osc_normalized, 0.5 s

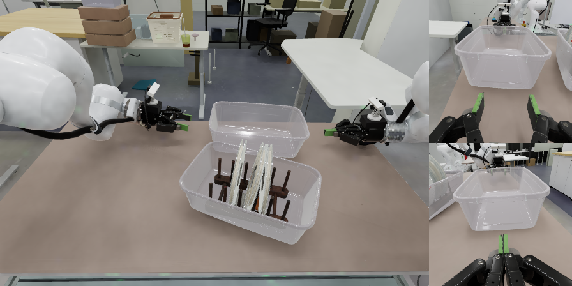R 584 -414 67, 12 98 -14, 99 -12 0, 0. L 638 81 67, -12 -98 -14, -99 12 3, 64. Camera -83 6 544, 78 -3 -62, -2 -100 2

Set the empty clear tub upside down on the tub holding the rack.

[0.005, 0.036, 0.001, 0.000, 0.000, 0.000, 0.99, 0.015, -0.043, -0.012, -0.009, -0.030, 0.003, -0.48]
